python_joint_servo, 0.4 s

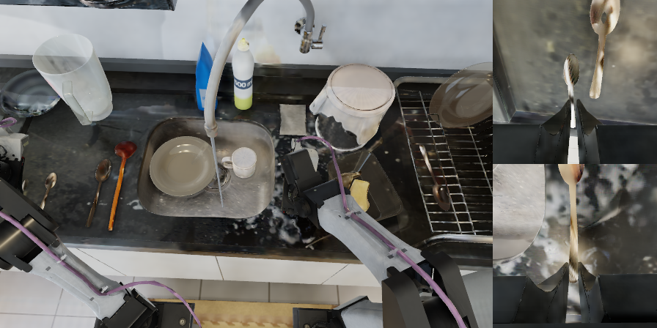R joints 26 83 48 -27 9 24, 284 -107 60, 49 7 -87, 0 -100 -8, 9. L joints 53 124 105 -57 8 51, 273 592 69, 25 10 -96, 2 -100 -10, 5. Camera -32 0 849, 48 1 -88, 4 -100 1
right.servo_j([0.446, 1.446, 0.836, -0.469, 0.152, 0.424])
right.gripper.move(0.009)
left.servo_j([0.916, 2.164, 1.827, -1.003, 0.136, 0.894])
left.gripper.move(0.005)

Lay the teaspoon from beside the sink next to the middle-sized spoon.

right.servo_j([0.457, 1.515, 0.805, -0.451, 0.178, 0.428])
right.gripper.move(0.000)
left.servo_j([0.932, 2.316, 1.969, -1.064, 0.165, 0.922])
left.gripper.move(0.000)
